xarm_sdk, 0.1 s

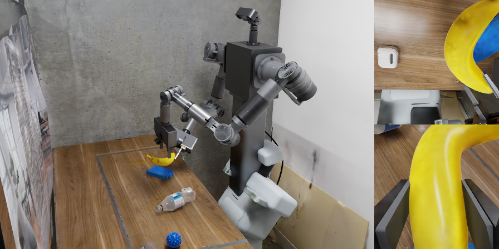R 430 -22 139, 66 58 -47, 75 -55 37, 31. L 499 82 222, -5 -21 -98, 16 -97 20, 79. Camera 996 1732 989, -33 -88 -34, -94 35 0
right.set_servo_cartesian([429.6, -22.5, 138.7, 141.8, -52.9, 86.0])
right.set_gripper_position(330)
left.set_servo_cartesian([498.8, 81.6, 222.4, 168.5, 4.4, 8.6])
left.set_gripper_position(839)

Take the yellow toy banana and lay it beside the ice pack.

right.set_servo_cartesian([429.8, -26.1, 137.2, 142.8, -53.4, 84.6])
right.set_gripper_position(195)
left.set_servo_cartesian([497.5, 80.3, 220.8, 168.4, 4.5, 8.4])
left.set_gripper_position(850)
